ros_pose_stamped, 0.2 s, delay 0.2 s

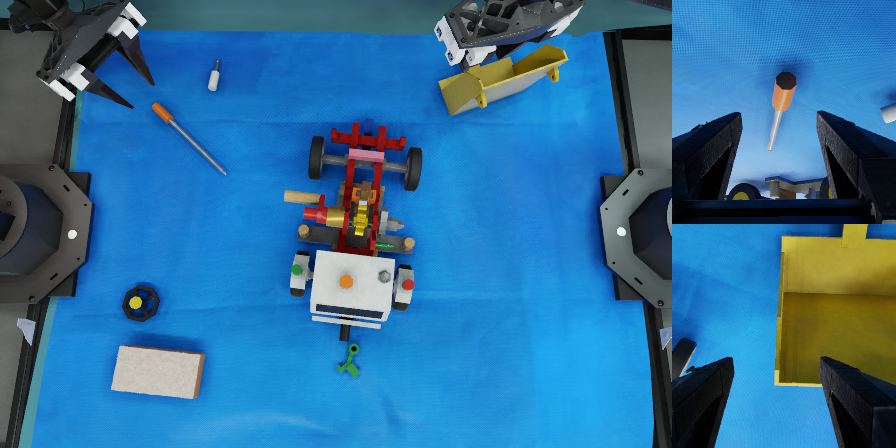R 200 -164 153, 8 7 -99, 39 -92 -3, 48. L 209 311 45, -28 -39 -88, 81 -59 0, 42. Camera -136 20 657, 23 -1 -97, 1 -100 1
right_pose: {position: {x: 0.1996, y: -0.1645, z: 0.1533}, orientation: {x: -0.979, y: -0.198, z: -0.049, w: 0.026}}
right_gripper: {position: 0.0477}
left_pose: {position: {x: 0.2086, y: 0.3108, z: 0.0451}, orientation: {x: 0.863, y: 0.441, z: -0.221, w: 0.113}}
left_gripper: {position: 0.0419}

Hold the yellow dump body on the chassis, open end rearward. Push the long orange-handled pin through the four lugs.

right_pose: {position: {x: 0.2068, y: -0.1626, z: 0.1433}, orientation: {x: -0.982, y: -0.183, z: -0.037, w: 0.010}}
right_gripper: {position: 0.0490}
left_pose: {position: {x: 0.2087, y: 0.3089, z: 0.0443}, orientation: {x: 0.866, y: 0.436, z: -0.219, w: 0.112}}
left_gripper: {position: 0.0430}
